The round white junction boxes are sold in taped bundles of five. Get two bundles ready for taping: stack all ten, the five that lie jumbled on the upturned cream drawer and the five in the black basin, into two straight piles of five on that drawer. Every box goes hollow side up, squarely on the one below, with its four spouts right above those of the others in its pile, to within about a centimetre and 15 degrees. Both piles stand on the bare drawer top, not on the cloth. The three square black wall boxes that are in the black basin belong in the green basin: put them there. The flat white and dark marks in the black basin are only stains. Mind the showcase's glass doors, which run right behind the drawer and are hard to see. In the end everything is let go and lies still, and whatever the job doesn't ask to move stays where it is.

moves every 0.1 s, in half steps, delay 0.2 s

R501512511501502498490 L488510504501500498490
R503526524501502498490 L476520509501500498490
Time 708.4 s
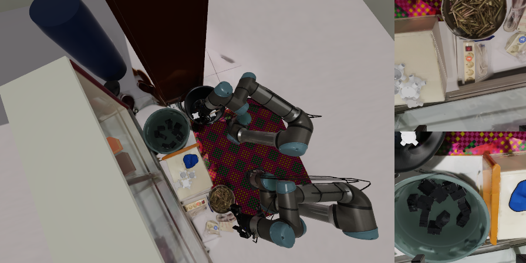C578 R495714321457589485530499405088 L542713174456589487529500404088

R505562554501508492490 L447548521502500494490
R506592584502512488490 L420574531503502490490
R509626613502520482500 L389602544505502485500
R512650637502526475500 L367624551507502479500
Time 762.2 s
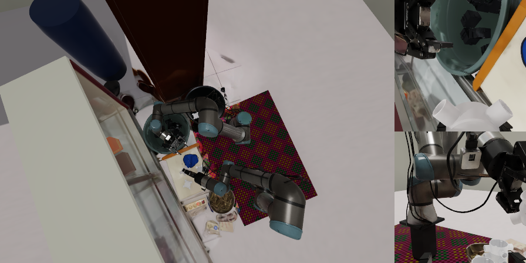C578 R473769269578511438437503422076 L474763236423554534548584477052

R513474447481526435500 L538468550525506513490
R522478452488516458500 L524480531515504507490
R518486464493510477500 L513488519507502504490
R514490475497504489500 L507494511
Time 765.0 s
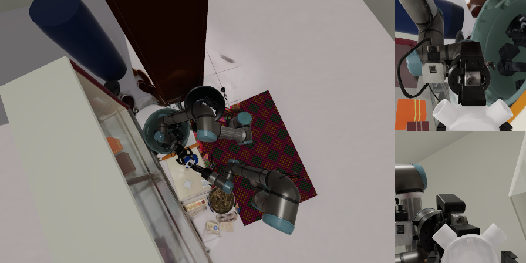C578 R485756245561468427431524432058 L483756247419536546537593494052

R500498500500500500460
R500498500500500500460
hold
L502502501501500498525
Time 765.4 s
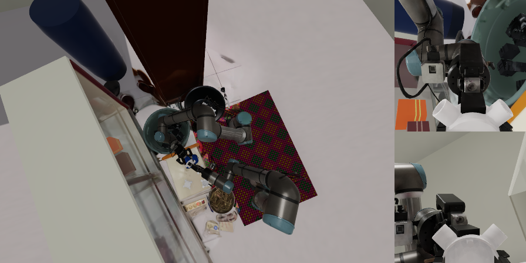C578 R485756245561468427431524432052 L483756247419535546537593494052

L502500501501500498525
L502502501501500498525
L502502501500500500525
R489506513 L515496492500500500524
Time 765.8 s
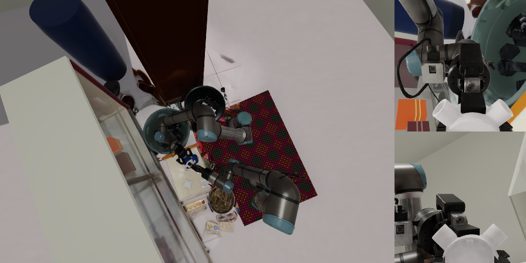C578 R485755245561468427431524432052 L483756247419536546537593494052

R479510527 L528488484500500500509
R473522550502494513490 L564474460496500499500
R469536568503488524490 L591464439493500496500
R499546573508476547490 L613474398478498484500
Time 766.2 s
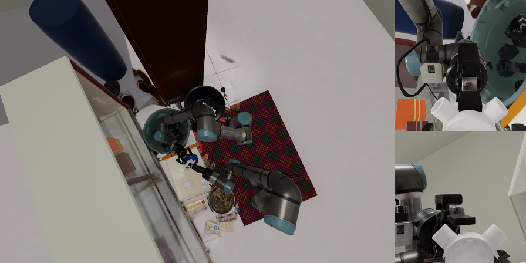C578 R484756246561469427431524432052 L484756246419536547537593494076

R531554573512466567490 L624486364466496474500
R562558560516456587490 L624504341455496464500
R584558546517450602490 L619518329449496456500
R592560528521446610490 L615528321448498447500
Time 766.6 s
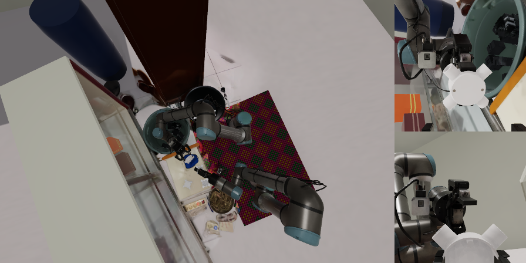C578 R484760254571481432434514426052 L496752236421544543542590487076

R593560511521442616490 L612534318448500441500
R583560489522442619490 L615534310452502434500
R573558471522440619490 L619536303458504428500
R554556450522440621490 L622534300467502426500
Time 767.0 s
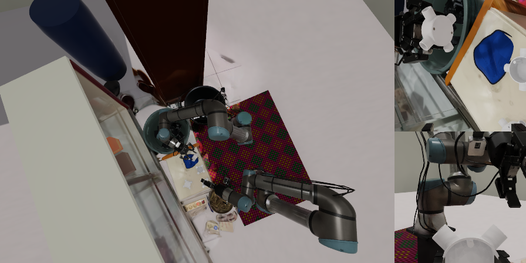C578 R495767258584521450450494413052 L509756214432567530560574470076

R540554435520440620490 L623532296477500427500
R522550419520440620490 L613528314487494437500
R511548409520440620490 L603524332494490448500
R499552401520442618490 L581518369500490462500
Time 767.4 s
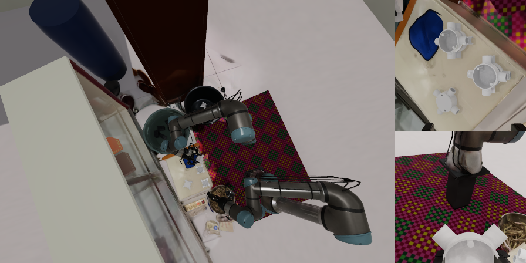C578 R503774253572565475480484403052 L523760190456588518578547460076

R491556394518442618490 L562514400500490473500
R488568408516450604490 L540508435501492484500
R486580420514456593490 L523506461501496492500
R490576446508468566490 L511502478
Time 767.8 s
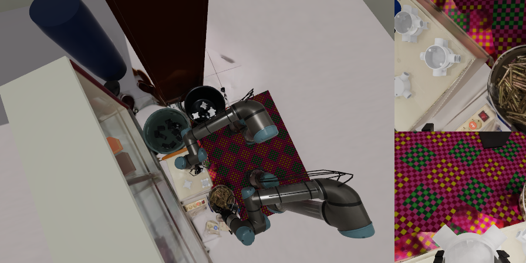C578 R504782242535593496512491401052 L534763173472595515587531463076

R493572468505480542490 L504502489
R497552484503490522490 L502500494
R500536494503496511490
R501522498
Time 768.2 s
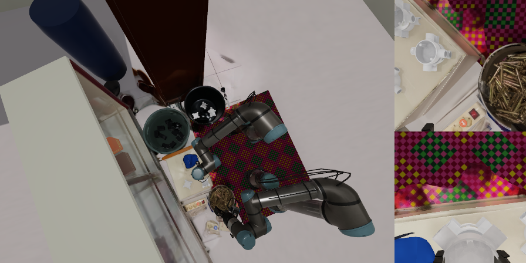C578 R502790235505600503528502404052 L536763170474596515589529464076

R500512500
R500508500
R500506500
R500504500
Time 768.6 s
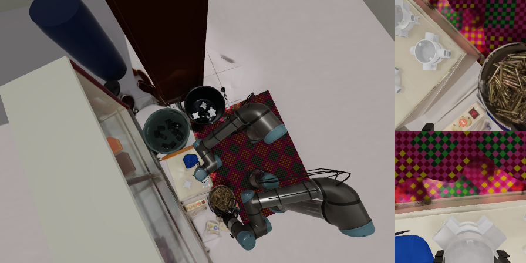C578 R503793234501600504529503404052 L536763169474596515589529464076

hold
hold
hold
hold
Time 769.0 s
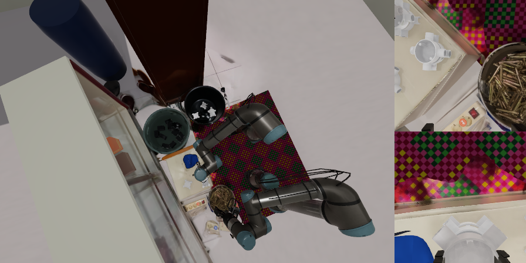C578 R503794234501600504529504404052 L536763169474596515589529464076

hold
R500502500503502499490
R499506502507504498490
R499512502509504499490
R497516501509504499490
R498518499507502498490
R498516499
R498512499503502499525
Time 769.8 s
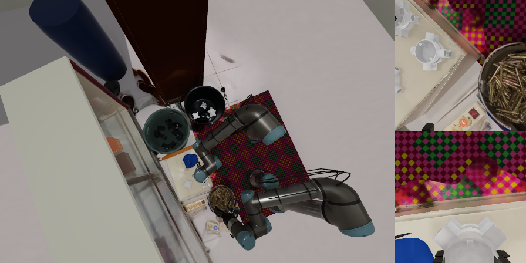C578 R503796235502600507528507404052 L536763169474596515589529464076

R500508500502500501525
R500504500500500500525
R498502499500500500525
R499486497500500500523 L485506508498506499500
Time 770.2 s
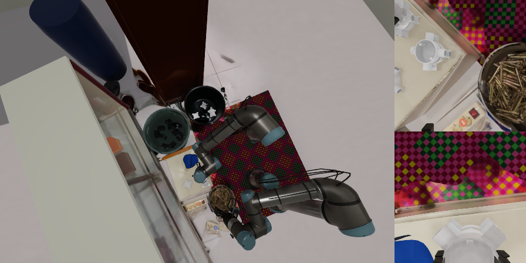C578 R503797235503600509527508404052 L536763169474596515589529464076

R499472497500500500506 L472510516498514499500
R497436497 L434526535492536498500
R495402496 L399536551489556496500
R486384525 L366550570482580496500
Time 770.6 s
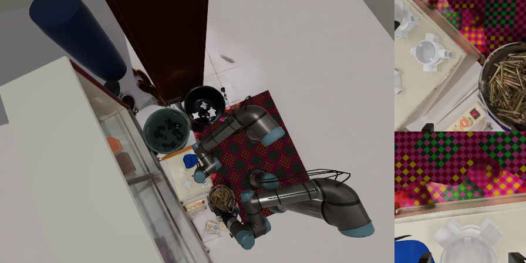C578 R503797235503600509527508404076 L535764170475596515588529462076

R476376553 L340558582477600494500
R462388603 L327564591475614494500
R451402644 L322566593473622493500
R440430676 L319568597473626493500
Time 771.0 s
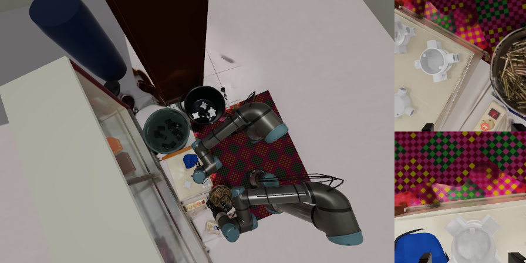C578 R501784237503600509527508404076 L520769177481597515573524436076

R438456696 L317570598473628491500
R437484705 L314572599476624490500
R437504705 L312574598478620491500
R444518686 L327568591482604490500
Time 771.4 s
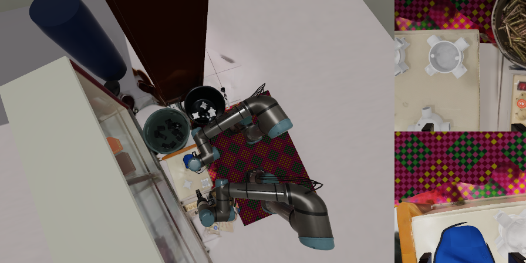C578 R494775256503600509527508404076 L498777189491599511531513406076

R450524667 L344562584486588491500
R460522630 L377550567490564492500
R470520599 L405538551493544496500
R481512563 L439526533495528496500
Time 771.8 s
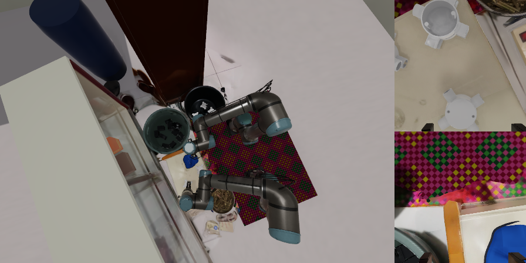C578 R487777279503600509527508404076 L477785199498600505487505401076

R489508539 L464516520496516499500
R493502521 L482510511498508499500
R497500510 L492506506
R498498506 L495504503
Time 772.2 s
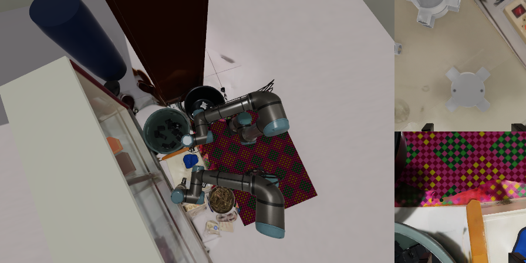C578 R484779288503600509527508404076 L469788204500600503473503404076

hold
hold
hold
hold
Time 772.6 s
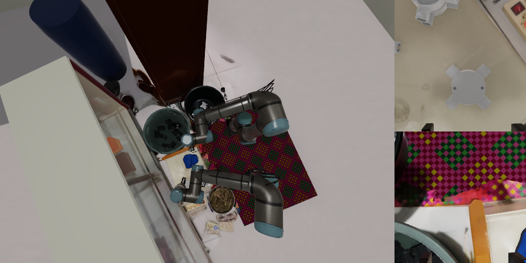C578 R484779289503600509527508404076 L468789205501600503472503404076

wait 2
L509512499
L516524495
L535550490503498499500
L549570485
L549588486
L542600488
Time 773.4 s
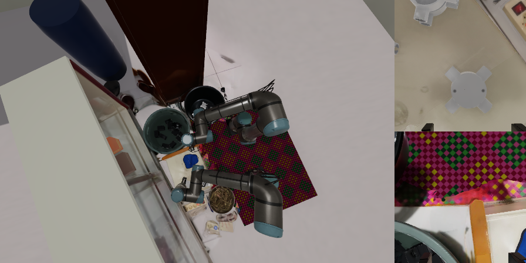C578 R484779289503600509527508404076 L469792204501600503472503404076

L529594495
L520588498
L513570500
L508554501
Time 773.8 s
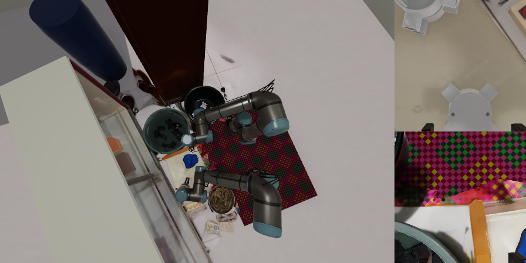C578 R484779289503600509527508404076 L474803203501600504472504404076

L506544500
L504538501
L504530501
L502526501
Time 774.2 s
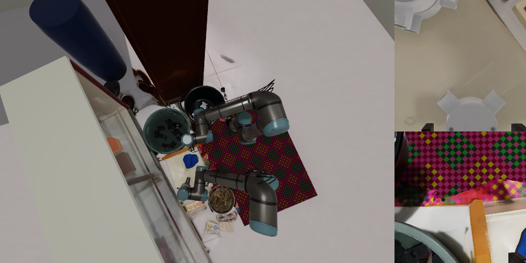C578 R484779289503600509527508404076 L475810203501600504472504404076

L502518501
L502512501
L502508501501500498460
L504506501501500498460
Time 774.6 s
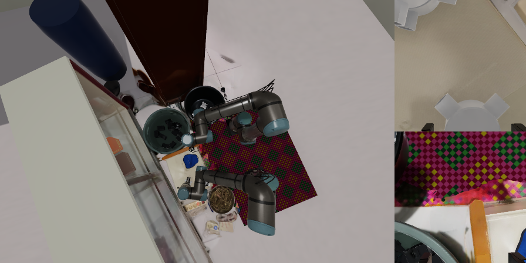C578 R484779289503600509527508404076 L475813203501600504472504404076

L502504501501500498460
hold
L502500501500500500460
L500498500500500500460
